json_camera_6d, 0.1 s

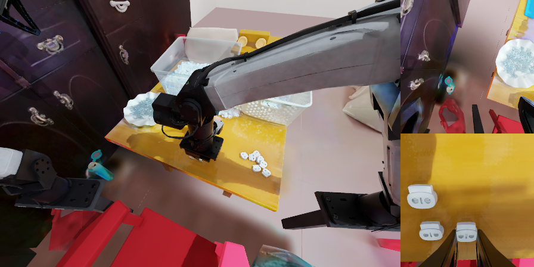R 7 74 446, 4 59 81, 92 30 -26, 22. L -426 -238 325, 4 16 99, 100 4 -5, 98. Camera 425, -2 -59 -81
{"right": {"position": [0.007, 0.074, 0.446], "rotation": [0.393, -0.752, 0.529, 0.919, 0.295, -0.262], "gripper": 0.022}, "left": {"position": [-0.426, -0.238, 0.325], "rotation": [0.047, -0.986, 0.161, 0.998, 0.040, -0.047], "gripper": 0.098}}

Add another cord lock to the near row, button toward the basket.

{"right": {"position": [0.009, 0.078, 0.448], "rotation": [0.395, -0.750, 0.530, 0.917, 0.290, -0.272], "gripper": 0.017}, "left": {"position": [-0.426, -0.238, 0.325], "rotation": [0.047, -0.986, 0.160, 0.998, 0.040, -0.047], "gripper": 0.098}}
